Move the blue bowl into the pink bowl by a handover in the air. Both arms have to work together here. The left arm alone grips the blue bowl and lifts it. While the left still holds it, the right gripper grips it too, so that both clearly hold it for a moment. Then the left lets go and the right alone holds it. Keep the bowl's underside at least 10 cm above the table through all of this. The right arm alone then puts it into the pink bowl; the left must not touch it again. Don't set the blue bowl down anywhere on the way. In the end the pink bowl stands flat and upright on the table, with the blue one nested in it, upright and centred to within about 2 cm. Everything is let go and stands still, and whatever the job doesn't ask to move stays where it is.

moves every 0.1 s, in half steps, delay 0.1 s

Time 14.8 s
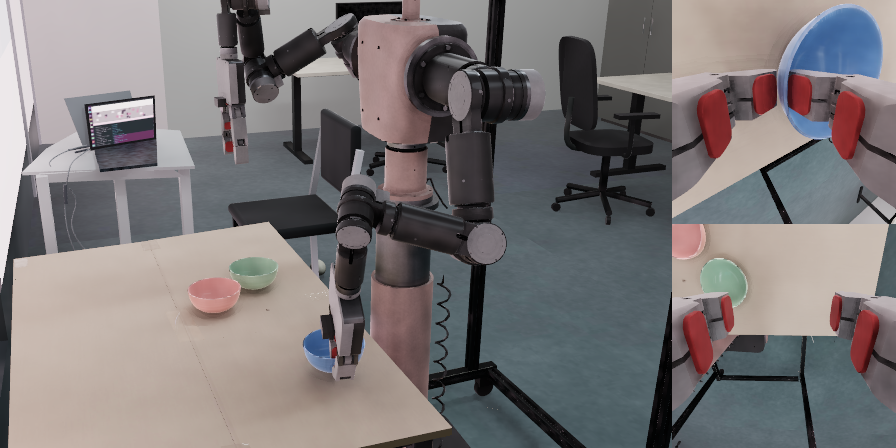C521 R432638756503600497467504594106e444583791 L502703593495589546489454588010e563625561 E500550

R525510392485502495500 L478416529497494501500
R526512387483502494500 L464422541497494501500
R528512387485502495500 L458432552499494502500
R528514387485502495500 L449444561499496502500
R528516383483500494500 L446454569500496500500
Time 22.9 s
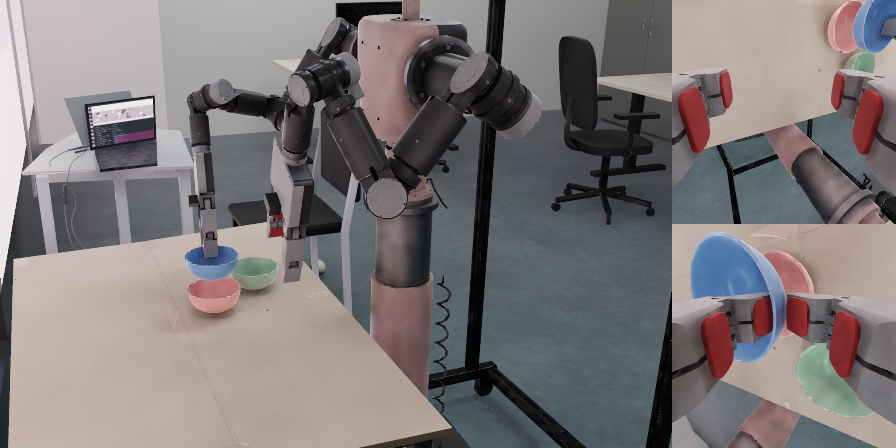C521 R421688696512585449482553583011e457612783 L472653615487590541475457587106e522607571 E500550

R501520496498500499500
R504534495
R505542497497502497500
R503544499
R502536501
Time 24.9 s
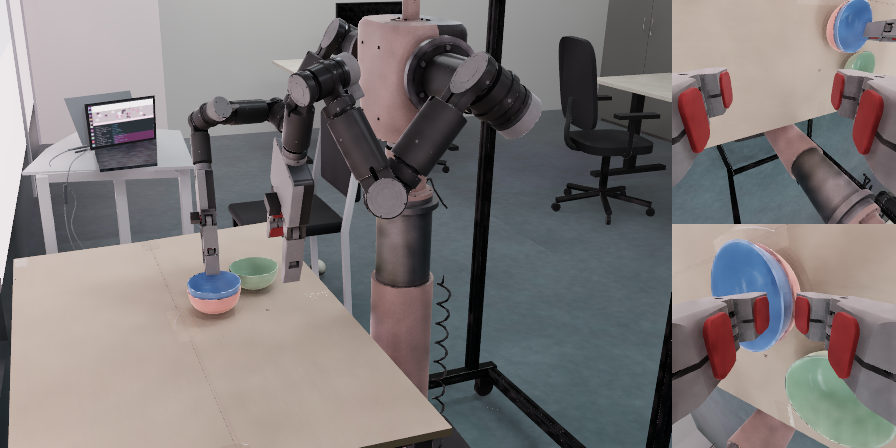C521 R422699696513583446483555582035e459614784 L472653615487590541475457587106e522607571 E500550

R496464513500500500525
R494442523500500500527e487484534
R491434529499500502540e486480537
R490436537499500502537
R490448530500502500521
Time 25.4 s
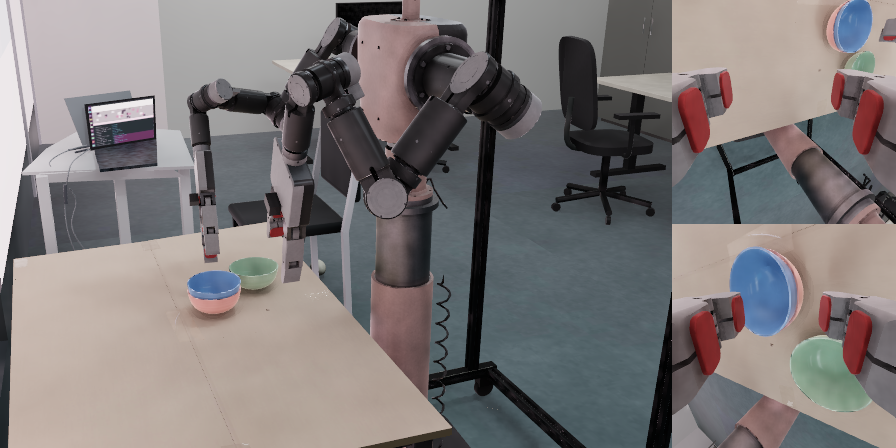C521 R421686702513583446483555581092e457611790 L472653615487590541475457587106e522607571 E500550

R493460523500500500508
R496476513
R496490505
R499496502
hold
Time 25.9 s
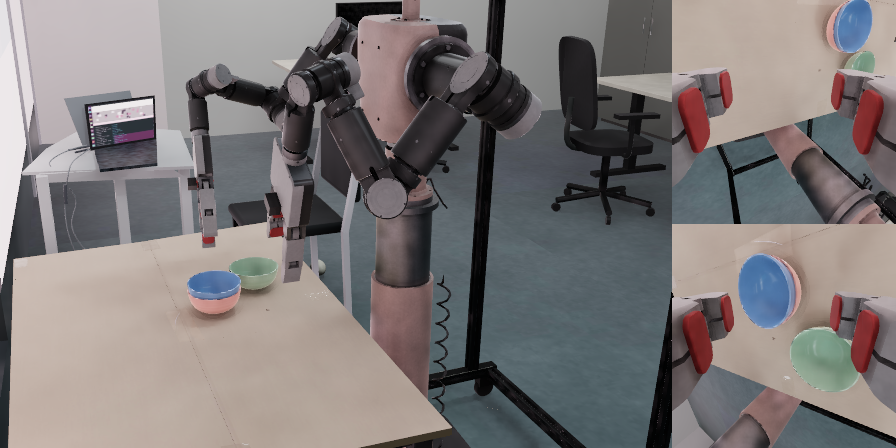C521 R419679706513583446483555582106e455608793 L472653615487590541475457587106e522607571 E500550

hold
hold
hold
hold
hold
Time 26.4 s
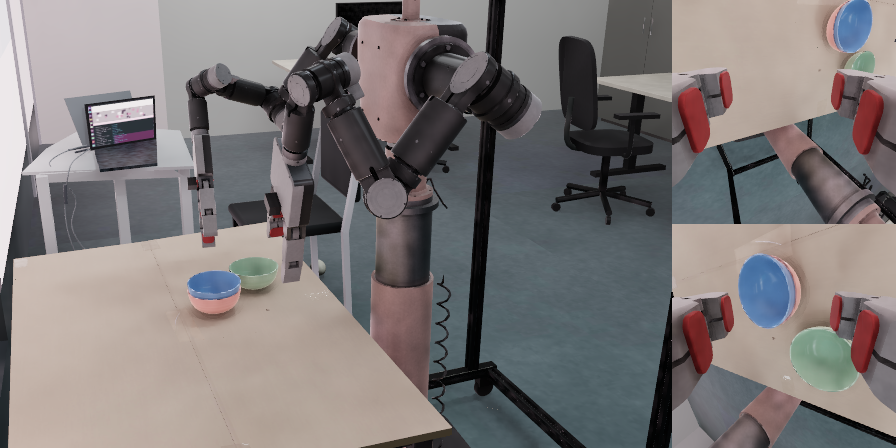C521 R419679706513583446483555582106e455608793 L472653615487590541475457587106e522607571 E500550

hold
hold
hold
hold
hold
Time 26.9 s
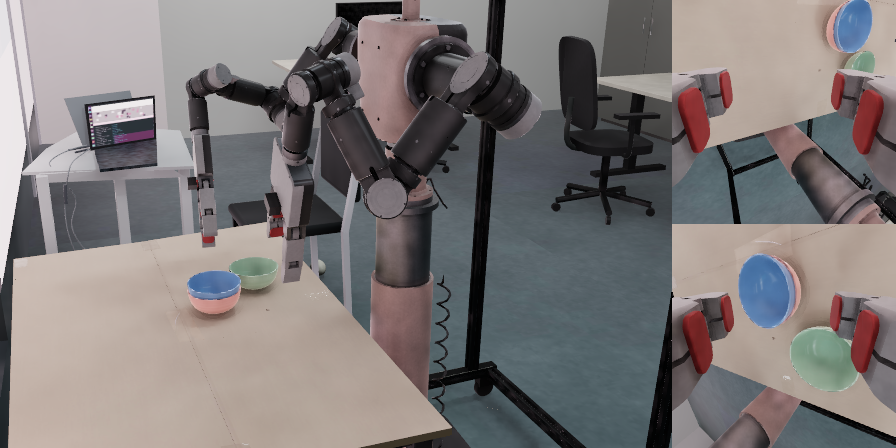C521 R419679706513583446483555582106e455608793 L472653615487590541475457587106e522607571 E500550

hold
hold
hold
hold
hold
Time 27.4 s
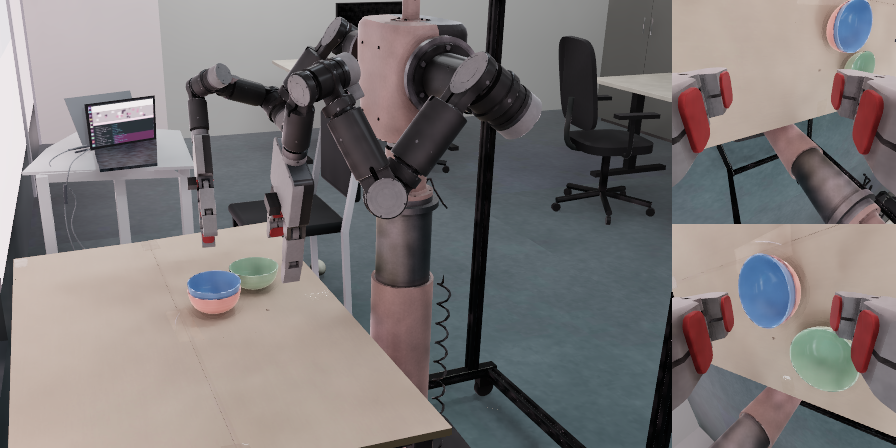C521 R419679706513583446483555582106e455608793 L472653615487590541475457587106e522607571 E500550

done
